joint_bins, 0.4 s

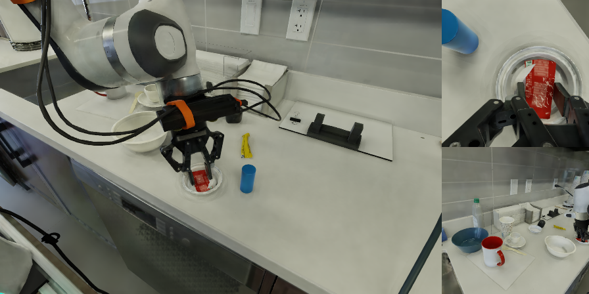R joints -2 4 -21 -151 -36 148 -43, 355 -200 16, -16 -30 -94, -81 58 -5, 34. Camera 76 -417 383, 67 39 -63, 51 -86 1

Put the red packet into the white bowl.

132 104 131 126 135 104 122 0
